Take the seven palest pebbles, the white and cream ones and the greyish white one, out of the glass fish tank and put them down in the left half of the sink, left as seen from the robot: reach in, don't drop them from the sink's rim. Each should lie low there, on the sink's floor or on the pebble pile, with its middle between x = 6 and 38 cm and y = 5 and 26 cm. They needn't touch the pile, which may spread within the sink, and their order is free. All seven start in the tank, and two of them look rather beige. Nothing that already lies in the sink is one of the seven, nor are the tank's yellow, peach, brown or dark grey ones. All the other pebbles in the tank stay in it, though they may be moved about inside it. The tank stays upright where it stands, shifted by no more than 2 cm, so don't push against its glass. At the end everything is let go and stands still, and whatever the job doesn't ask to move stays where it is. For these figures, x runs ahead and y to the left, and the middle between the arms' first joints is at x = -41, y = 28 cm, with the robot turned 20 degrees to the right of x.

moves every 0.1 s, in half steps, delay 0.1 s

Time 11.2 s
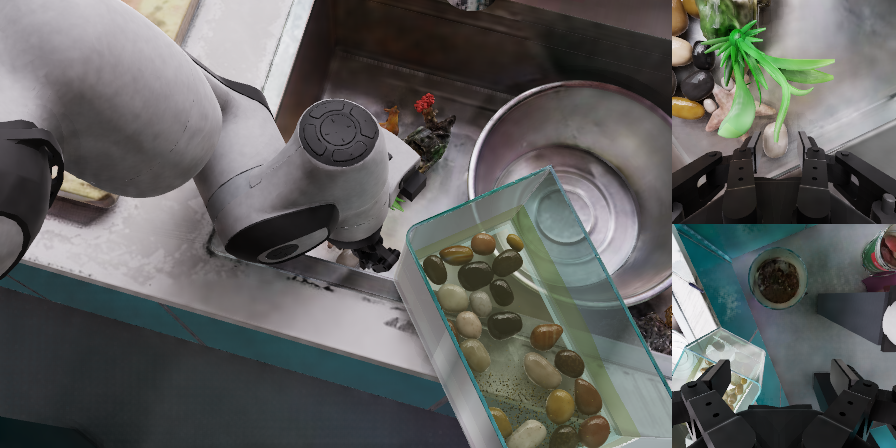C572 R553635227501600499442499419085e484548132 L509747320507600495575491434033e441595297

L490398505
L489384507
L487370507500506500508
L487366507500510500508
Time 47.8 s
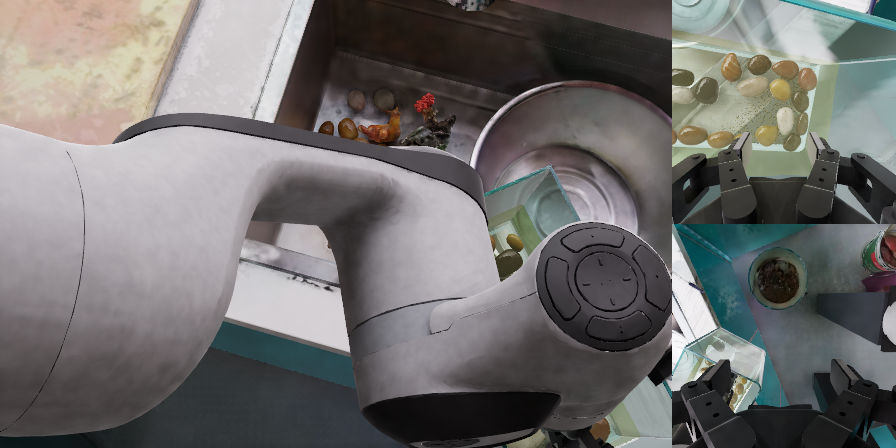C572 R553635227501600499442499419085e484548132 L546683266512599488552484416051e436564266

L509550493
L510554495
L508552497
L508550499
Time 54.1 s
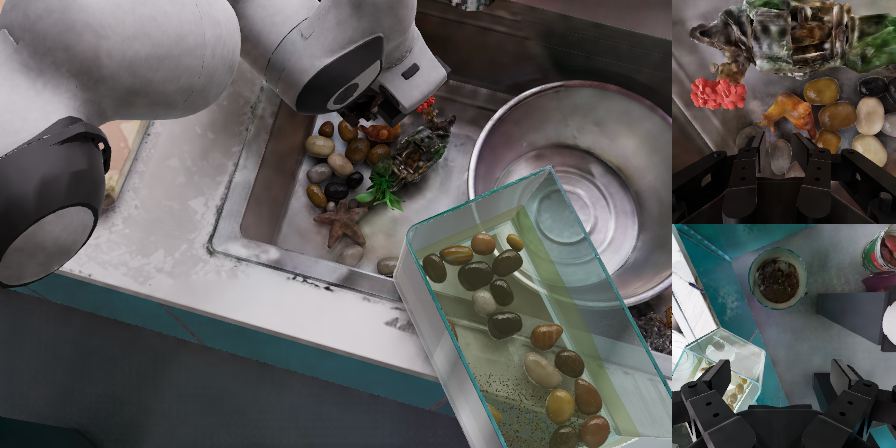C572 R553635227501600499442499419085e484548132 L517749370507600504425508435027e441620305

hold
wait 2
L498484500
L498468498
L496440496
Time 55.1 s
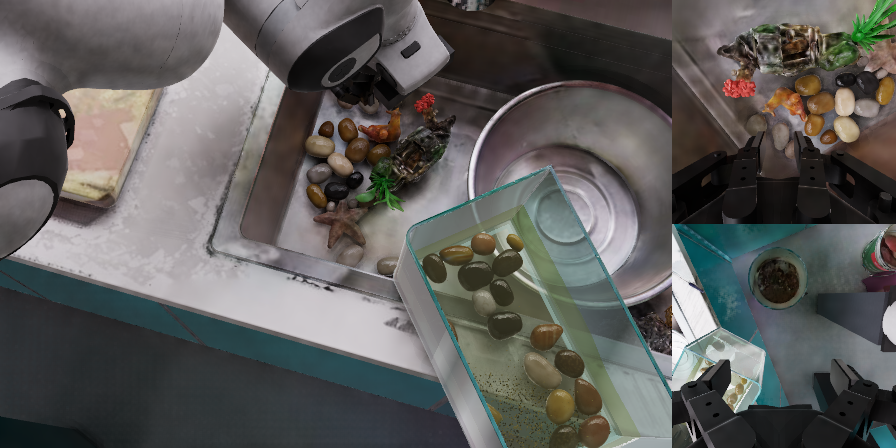C572 R553635227501600499442499419085e484548132 L515728368506600504419507442027e438599302

L459386454503534506483
L456392444503538508486
L460396440503540508495
L469400435503544508500
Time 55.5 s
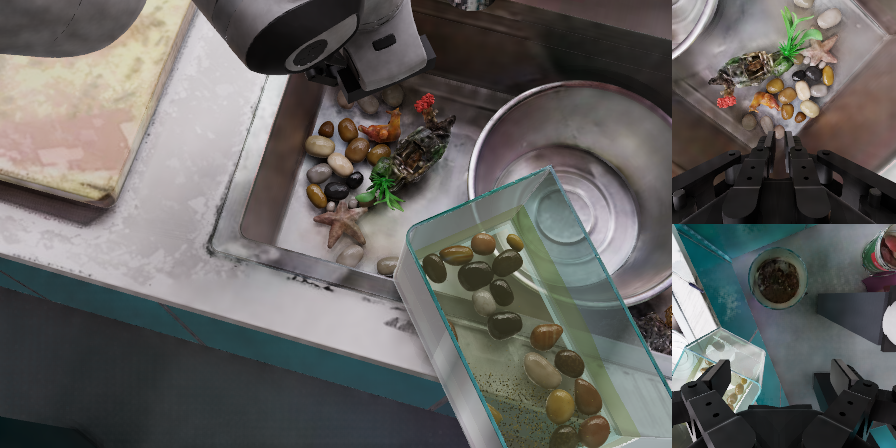C572 R553635227501600499442499419085e484548132 L508708359503600505407504464010e431578296

L481402434501546508500
L493402434499546510500
L504402435499546510500
L515402434499548510500
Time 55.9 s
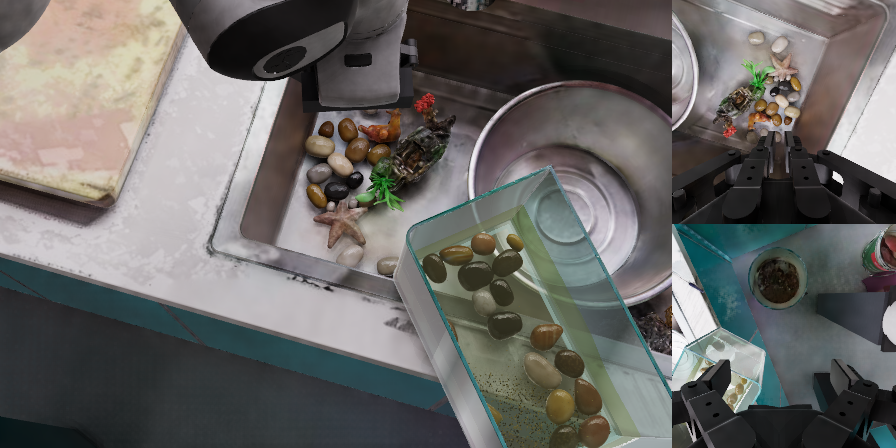C572 R553635227501600499442499419085e484548132 L506684343498600506400498504010e422561285

L517406434497548510500
L523410431493546511500
L527414431493546509500
L535422424491548509500
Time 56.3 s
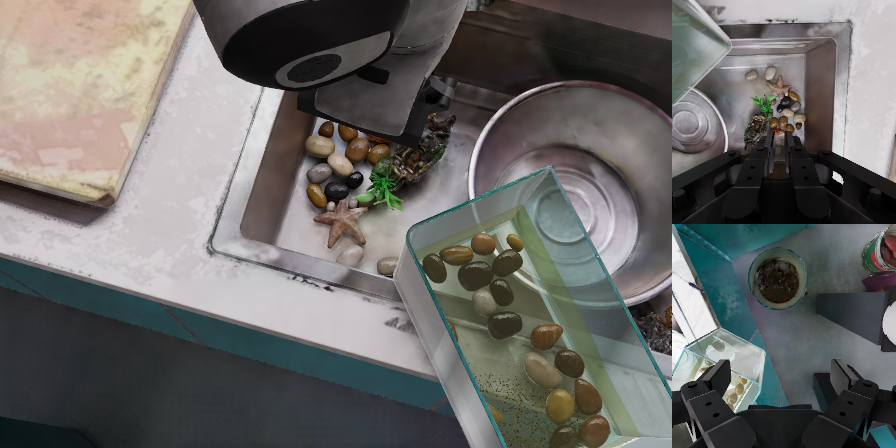C572 R553635227501600499442499419085e484548132 L511667330493600505407492536010e418555278

L538426420491548509500
L550442413489544509500
L557452408489544509500
L563486403487542507500
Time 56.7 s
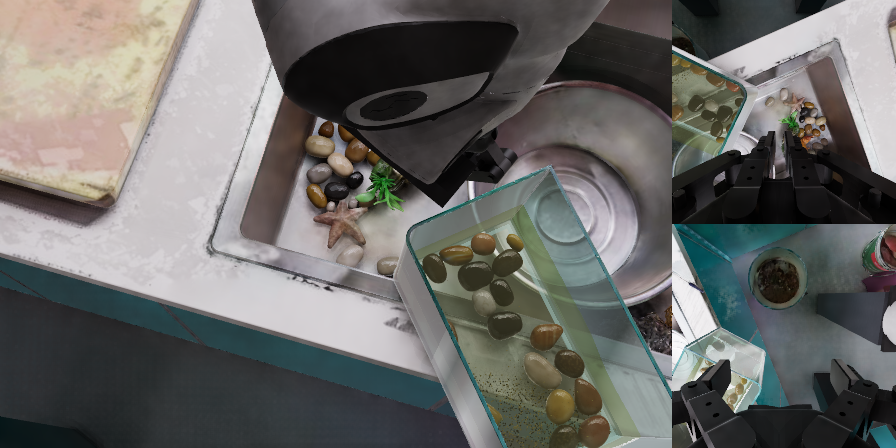C572 R553635227501600499442499419085e484548132 L521652309488599501430491571010e421555273

L565510403487540507500
L554548416488536505500
L549566427490532505500
L535578450492526503500
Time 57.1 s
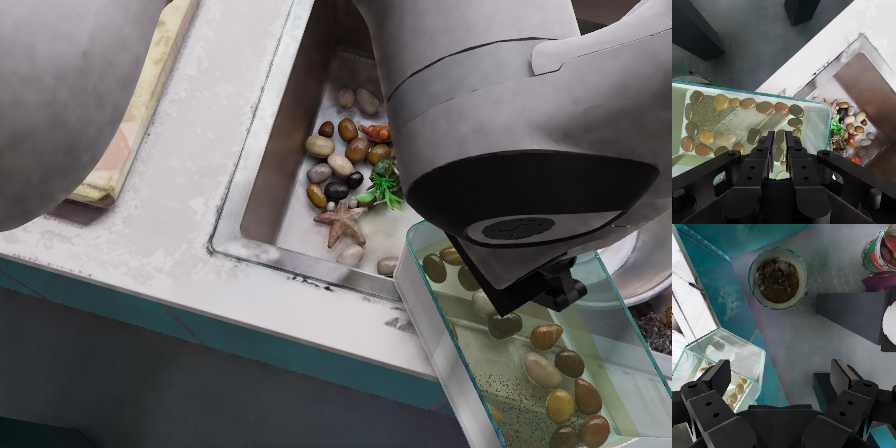C572 R553635227501600499442499419085e484548132 L532658291484599496450495586010e429561274

L529578467492520503500
L517566486496512500500
L511558493
L506540499
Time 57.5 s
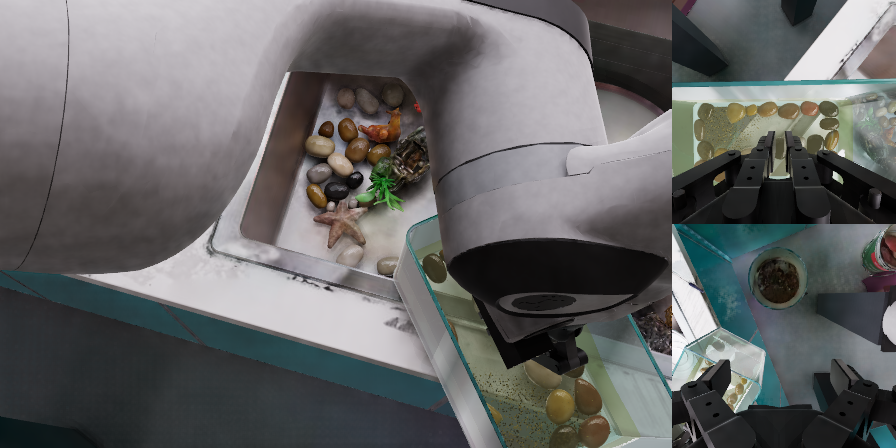C572 R553635227501600499442499419085e484548132 L537674285481598494461498592010e437569276

L502530500
L502512502
hold
hold
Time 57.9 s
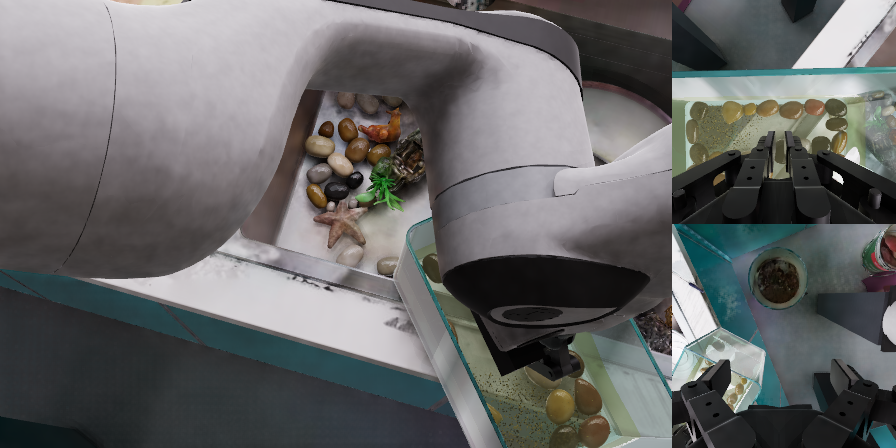C572 R553635227501600499442499419085e484548132 L537680285482598494462498592010e439571277

hold
hold
hold
hold
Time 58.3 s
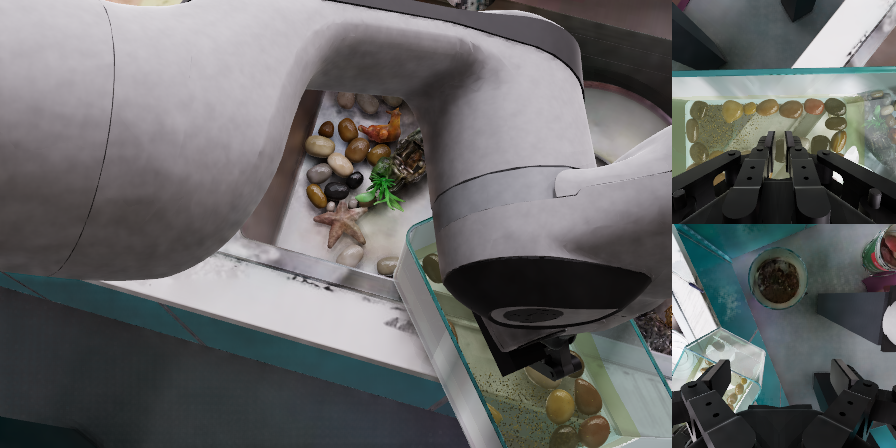C572 R553635227501600499442499419085e484548132 L538680285482598495461498592010e439571276

L500516500
L500534500
L502552502500500502500
L504554502
L504550504
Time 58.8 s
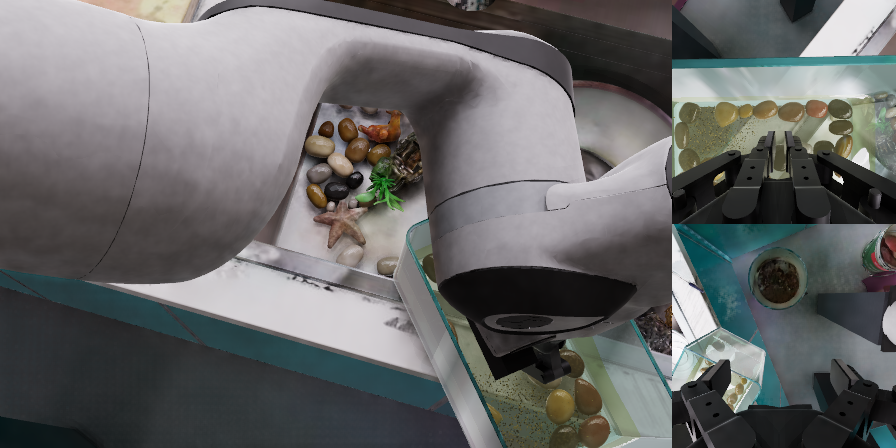C572 R553635227501600499442499419085e484548132 L537687285480598495461497592010e441574277

L504550502502498500500
L502544502
L504534502
L504520504
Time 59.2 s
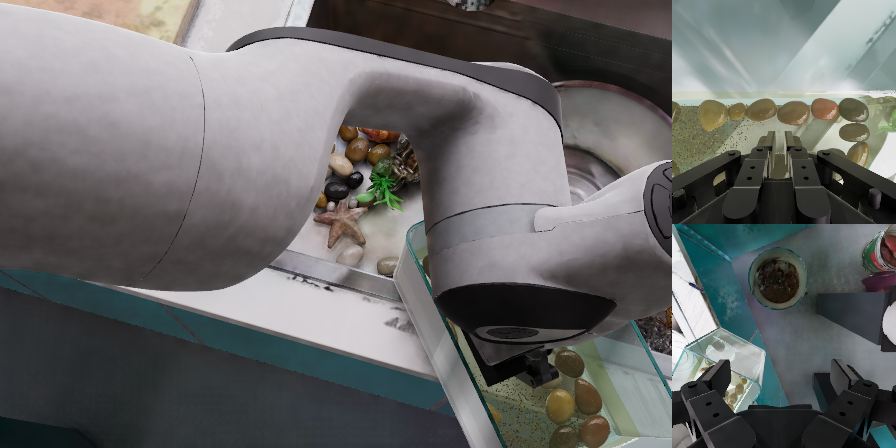C572 R553635227501600499442499419085e484548132 L537697285480598495461496592010e444579278

L502514504
L512512503501500494500
L523510506505502487500
L523506510507502485500
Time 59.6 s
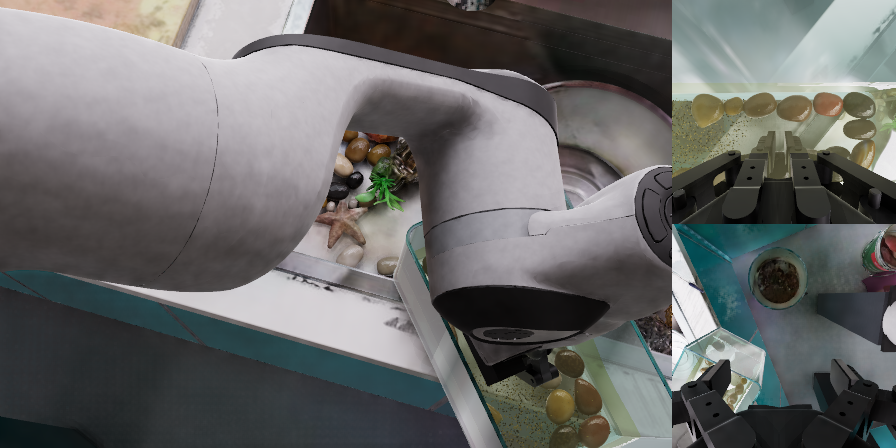C572 R553635227501600499442499419085e484548132 L539699286483598496461497592010e445580278

L519506508507500487500
L519506510505500487500
L521506510505500487500
L521508510507500485500
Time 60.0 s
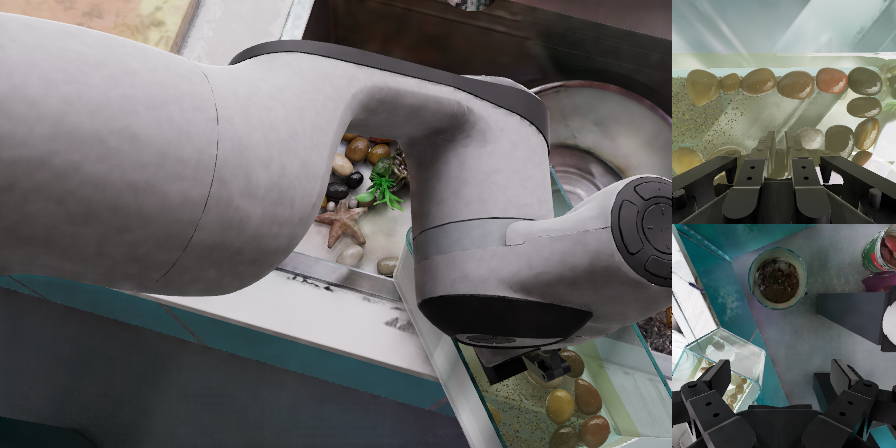C572 R553635227501600499442499419085e484548132 L544700288492600501461496592010e445580278

L521506510507500485500
L510502503503500492500
hold
L500484500
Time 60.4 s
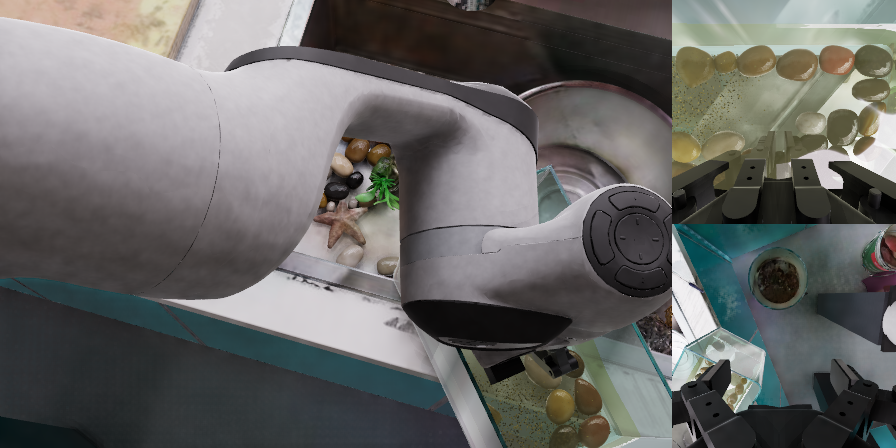C572 R553635227501600499442499419085e484548132 L547701289500600504461496592010e445579278

L498474498
L494454499503500506530
L488442499507500509530
L484440504513498513527
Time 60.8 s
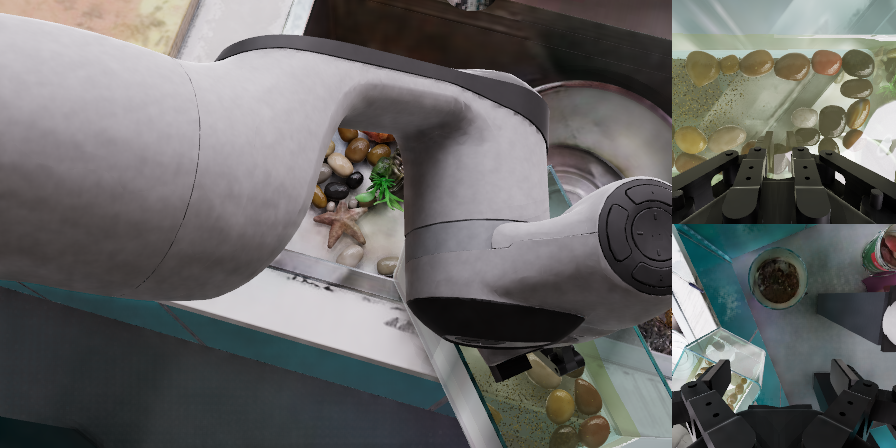C572 R553635227501600499442499419085e484548132 L546694290498600506461494592018e443576276

L479448508518498516518
L479470510513498513510
L483482512507498507500
L489494509
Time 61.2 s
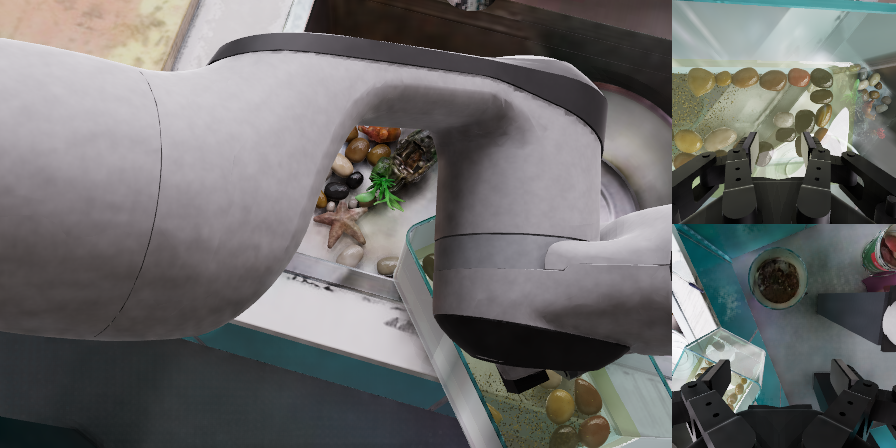C572 R553635227501600499442499419085e484548132 L542684291488598516461481590040e442572272

L494498505
hold
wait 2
L500522498496502498500
L500542496489500495500
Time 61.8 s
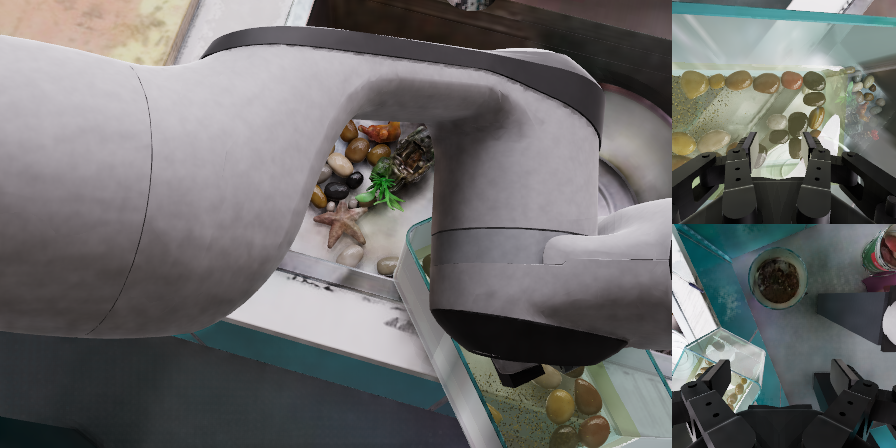C572 R553635227501600499442499419085e484548132 L541684292487598516461480590040e441572272

L500558498487500495500
L500558502490500497500
L502540498
L504528498
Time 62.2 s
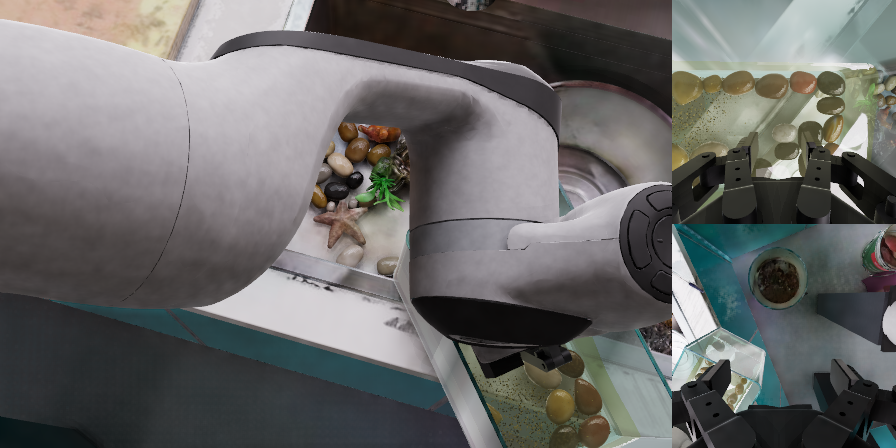C572 R553635227501600499442499419085e484548132 L541697292490599509460488591040e443576276

L504516502
L504516504
L504516498498500498500
L505514493496500496500
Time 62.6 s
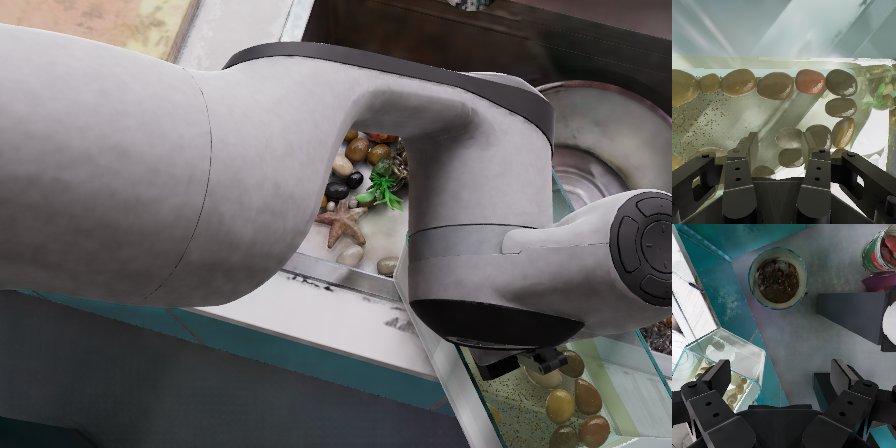C572 R553635227501600499442499419085e484548132 L541700291490599508461488591040e444578277

L505510491493500495500
L503510492491500495500
L501506494494500499500
hold
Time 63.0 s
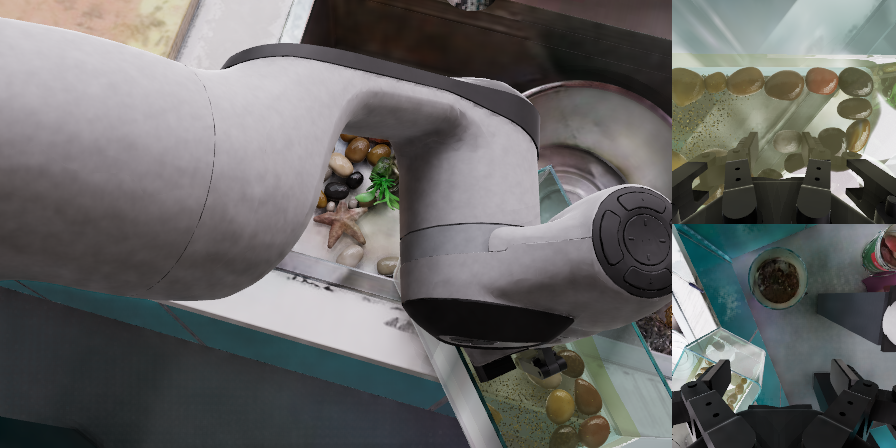C572 R553635227501600499442499419085e484548132 L542702290493600504460493592040e444579277

L502500498500500500460
L500500500500500500460
L500502500500500500463
L500502500500500500472
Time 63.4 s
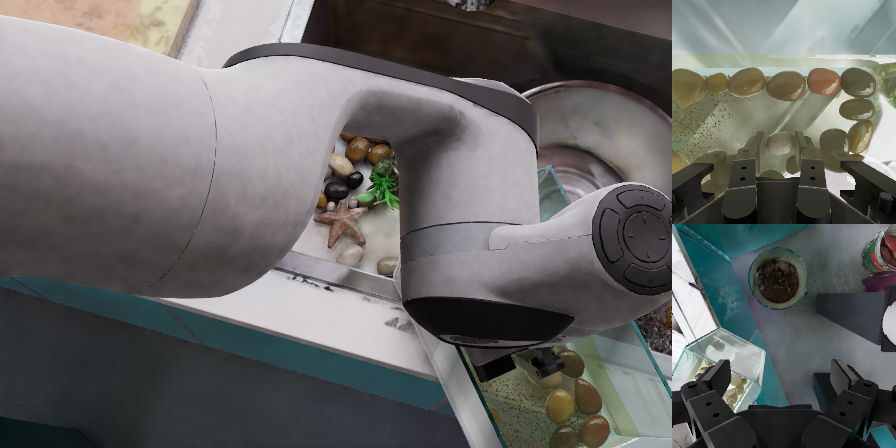C572 R553635227501600499442499419085e484548132 L542702290493600504460494592027e444579278

L500502500500500500475
L500502500500500500475
L500486500500500500475
L500470500
L500442500
L498426500
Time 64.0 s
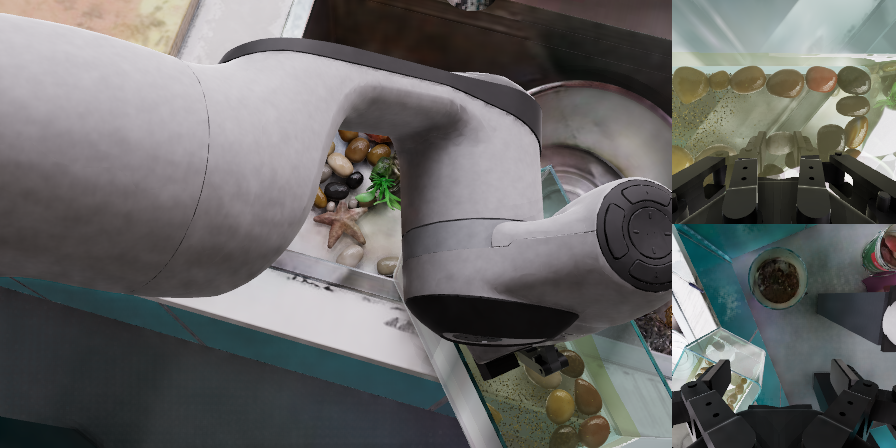C572 R553635227501600499442499419085e484548132 L543696290493600504460493592025e443576277

L498408502
L500398504498498500490
L499378510494492499490
L497366514492488497490
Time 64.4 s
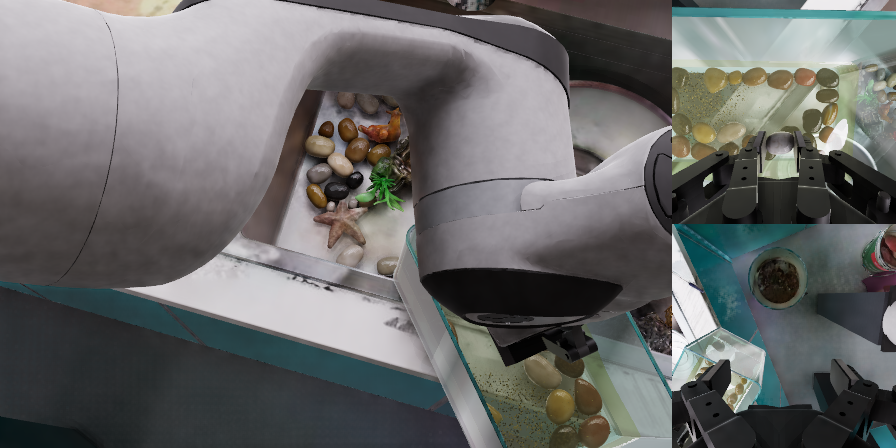C572 R553635227501600499442499419085e484548132 L543675291494600503457495590025e436568275

L473376535490486497490
L451390549488484497490
L419436570486480497490
L402466582488478497490
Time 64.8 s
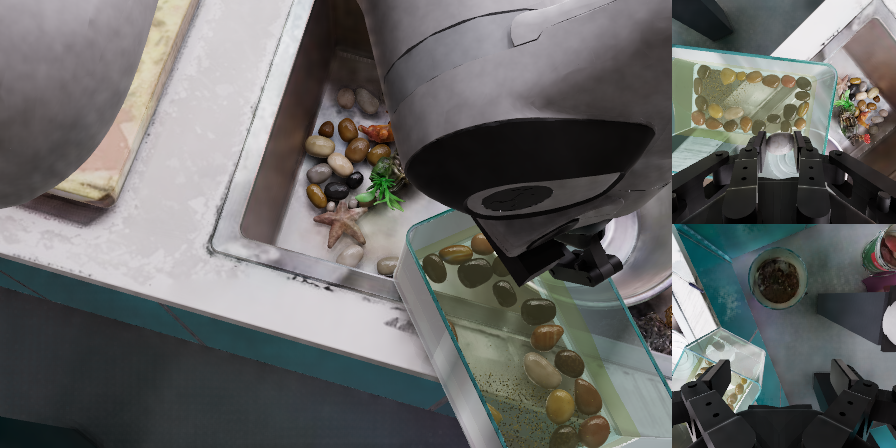C572 R553635227501600499442499419085e484548132 L537653300496600495447502585025e427560275

L397522577488478497490
L408552568486478497490
L426596546486476499490
L445614534488476499490
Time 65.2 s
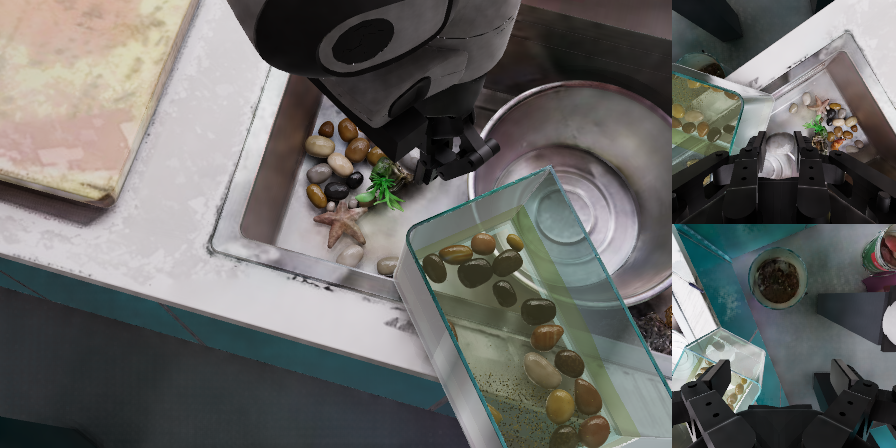C572 R553635227501600499442499419085e484548132 L516659316499599485433511573025e416554278

L467628513488478501490
L477630508488476503490
L486630505490476505490
L488630501492478505490
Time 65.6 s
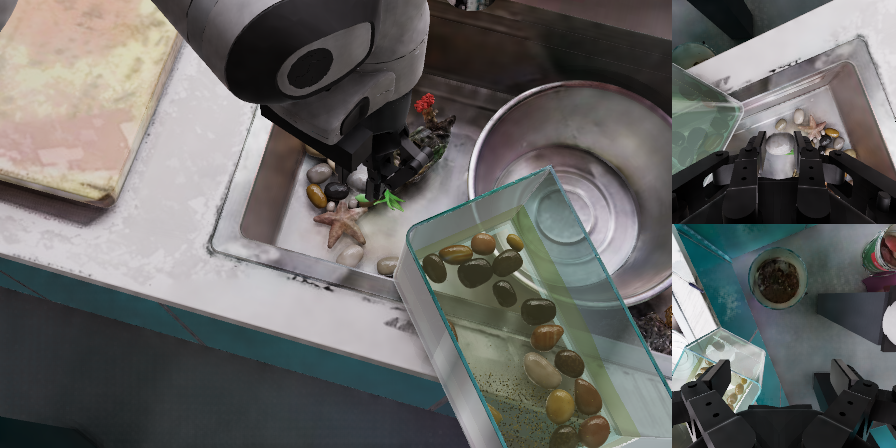C572 R553635227501600499442499419085e484548132 L507690320500597475419515556025e421563288

L488632497492480505490
L488634501492482505490
L490630503492484505490
L492624503494486505490
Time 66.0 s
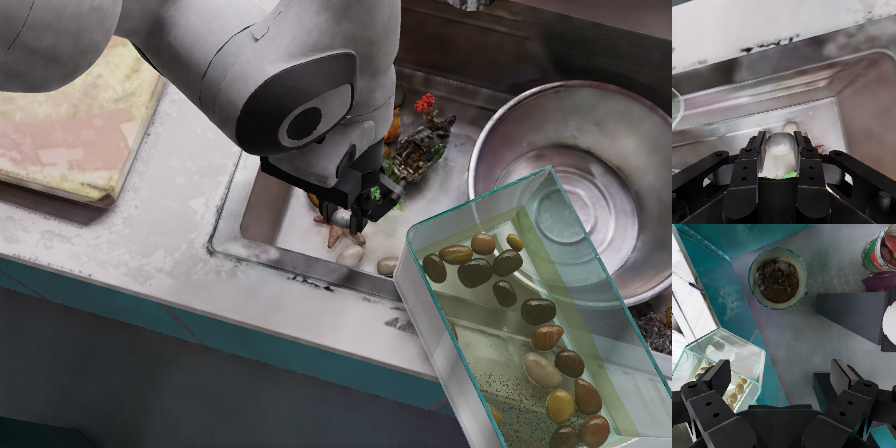C572 R553635227501600499442499419085e484548132 L504716319500595470412515545025e428575297

L496608498498490504490
L498598496498494502490
L501580494
L502568496
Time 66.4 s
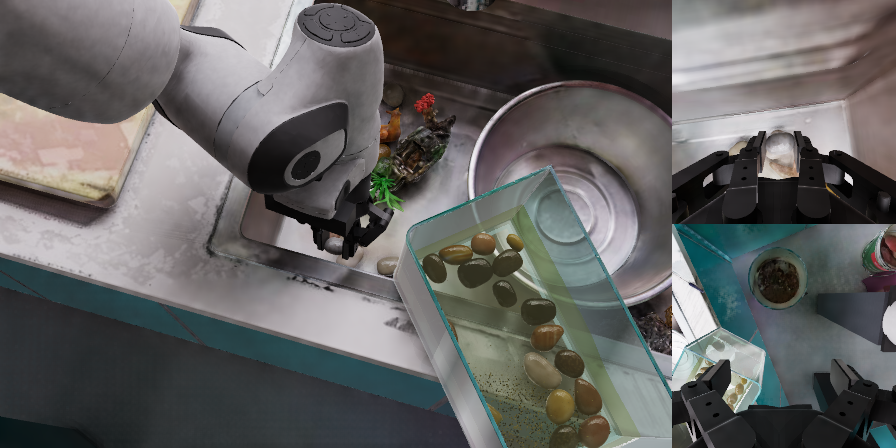C572 R553635227501600499442499419085e484548132 L502739318500594467409513538025e434591303

L502544498
L504530496
L502514500
L500510500
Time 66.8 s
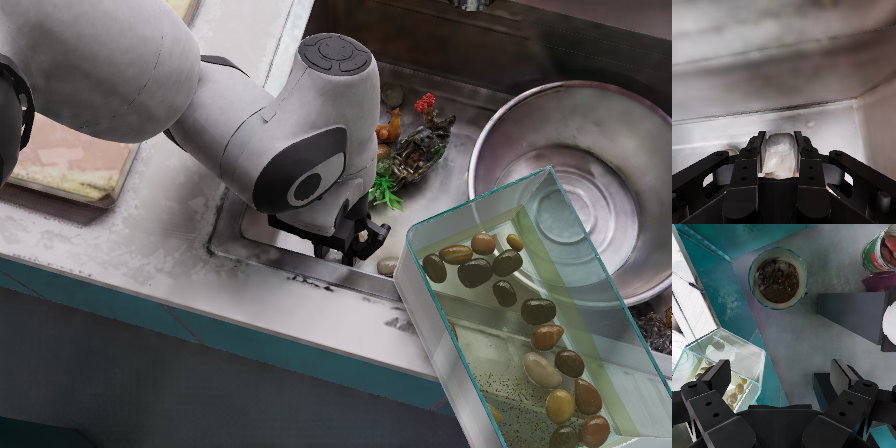C572 R553635227501600499442499419085e484548132 L502748317500594467409514538025e436599305

L502504502502500500514
L502502500500500500509
L502500500500500502509
hold
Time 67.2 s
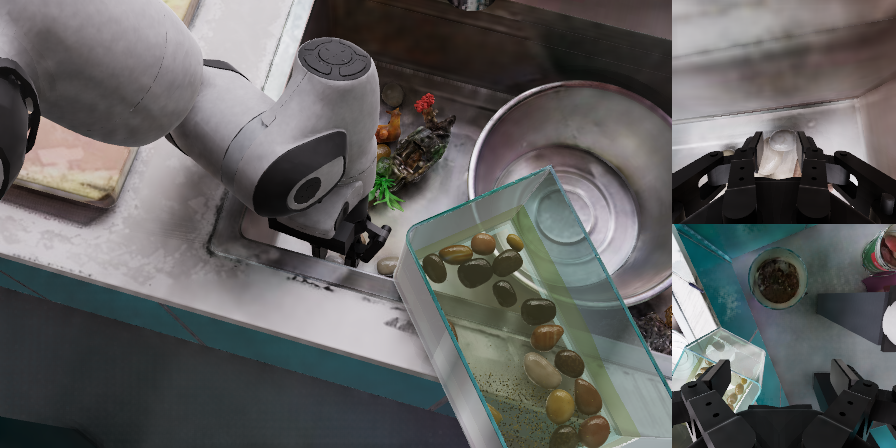C572 R553635227501600499442499419085e484548132 L502750317500594467409514538033e437600305

hold
hold
hold
hold
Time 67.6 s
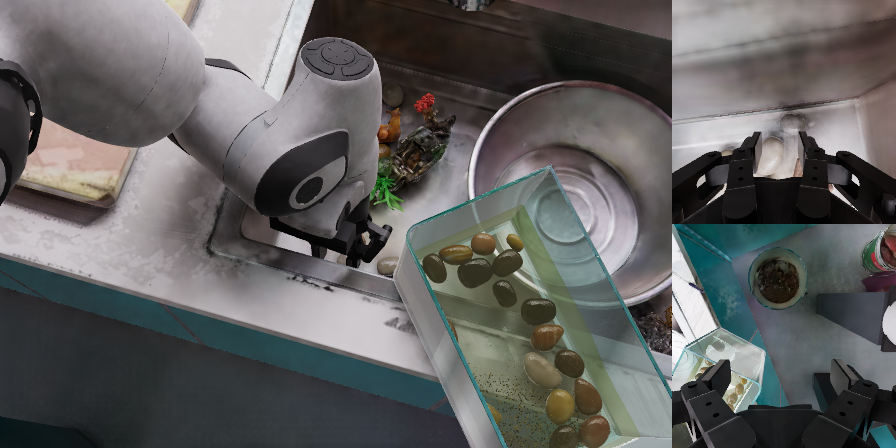C572 R553635227501600499442499419085e484548132 L503749317500594467409513538034e437599304

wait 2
L500484502
L501466506
L501440508
L499426508
L501408508
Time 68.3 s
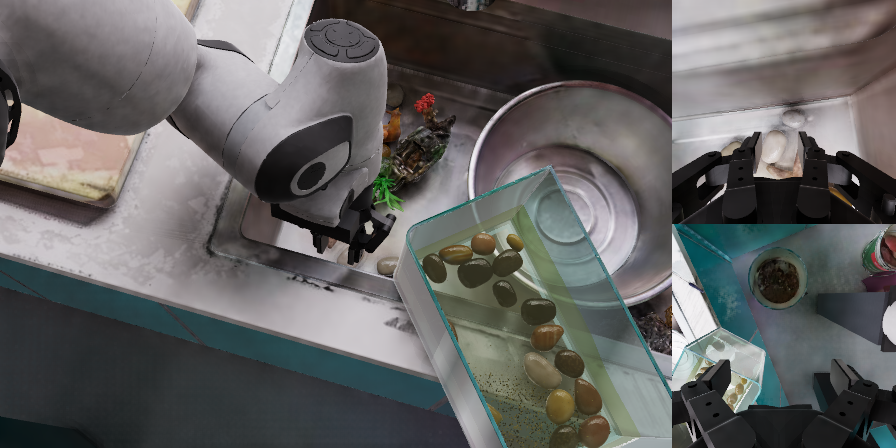C572 R553635227501600499442499419085e484548132 L503741319499595468409512538034e435593303

L503394510
L505378510500500498517
L507372509500500498517
L509372507498502498514
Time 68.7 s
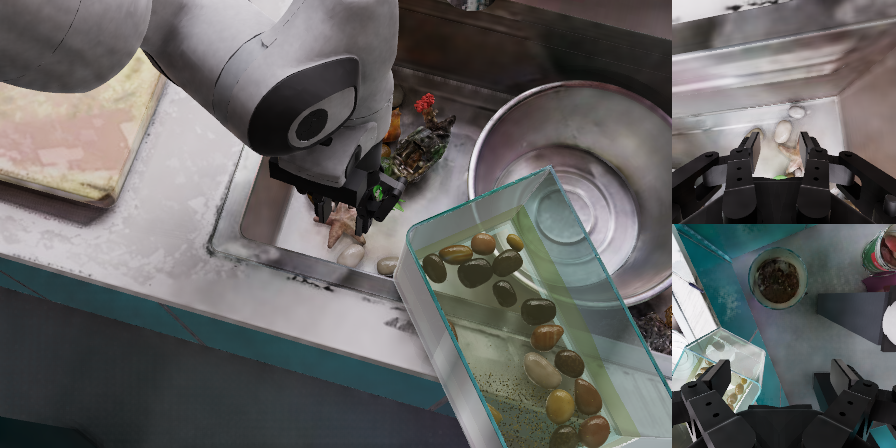C572 R553635227501600499442499419085e484548132 L505718322500595468409513539041e429579299

L511374507498504496506
L512374503499508492500
L514374497501512488500
L515376488503516486500
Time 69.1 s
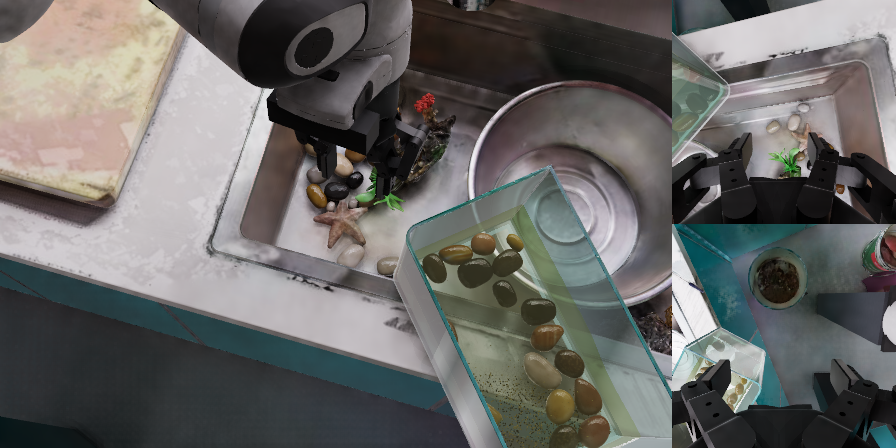C572 R553635227501600499442499419085e484548132 L508690324502595469411516543051e421565292

L518378484503518486500
L527384471505520485500
L536386460507520487500
L552408436511520489500
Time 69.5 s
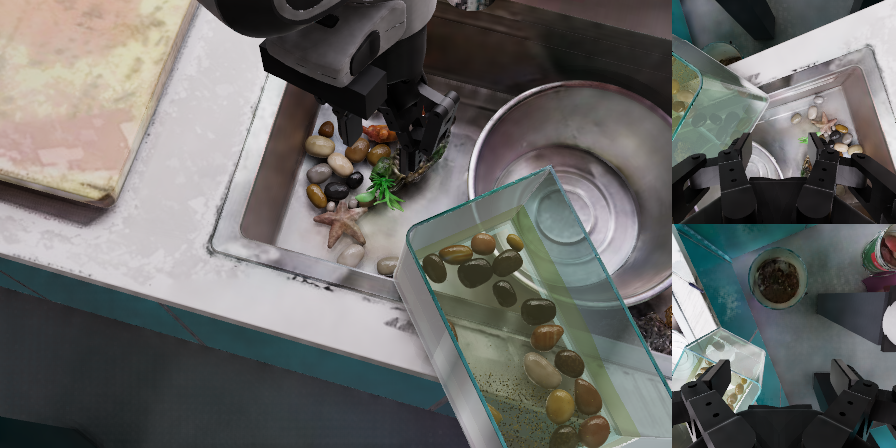C572 R553635227501600499442499419085e484548132 L513664320508596472420523556051e414556283

L562428421511522493500
L573466408516522496500
L577488410518520498500
L580518412520520500500
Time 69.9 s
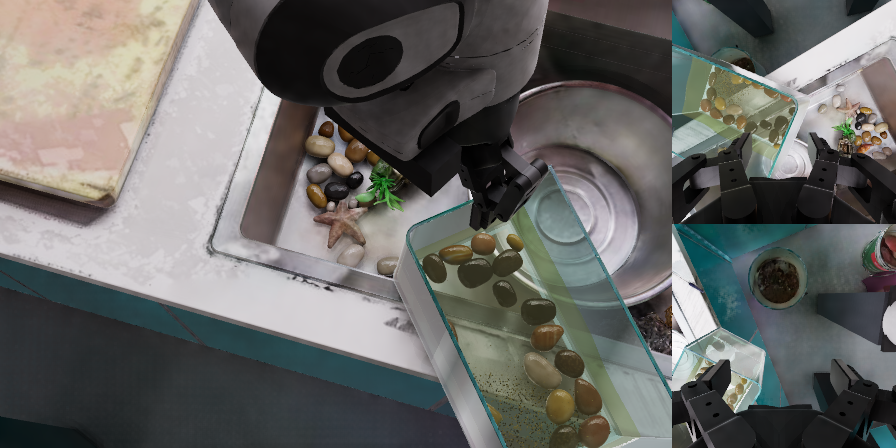C572 R553635227501600499442499419085e484548132 L529650300508598482433519572051e417553274

L580536414520520502500
L573560424519518504500
L568568435517516504500
L552576457515512505500
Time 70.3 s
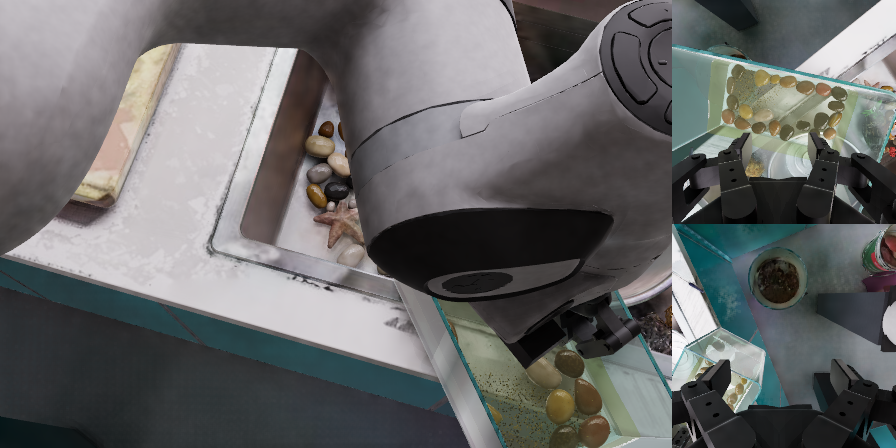C572 R553635227501600499442499419085e484548132 L543659283504600493443508582051e427559272

L541574470510508503500
L524566483506504501500
L516558494
L508544501
